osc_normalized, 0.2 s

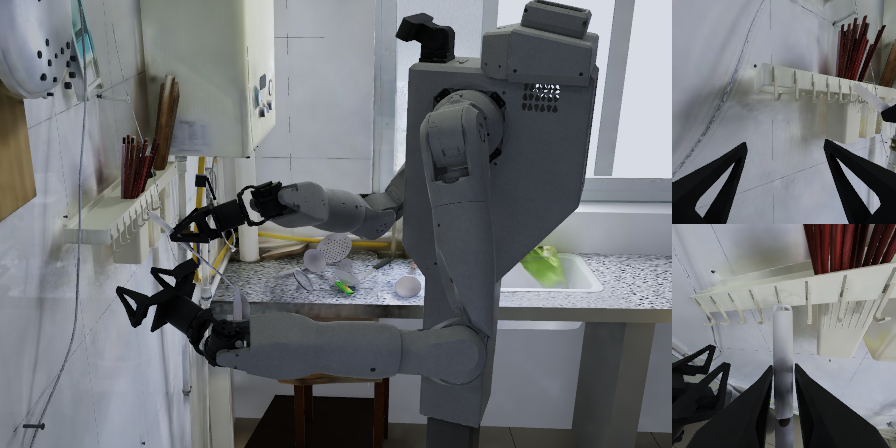R 527 435 543, 77 57 -27, 53 -82 -21, 26. L 504 599 509, 92 -12 38, -13 -99 0, 89. Camera -289 1618 1078, 34 -88 -34, -93 -36 0

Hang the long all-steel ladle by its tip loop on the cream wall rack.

[0.000, 0.015, -0.025, 0.000, 0.000, 0.000, 1.00, 0.000, 0.000, 0.000, 0.000, 0.000, 0.000, -0.98]
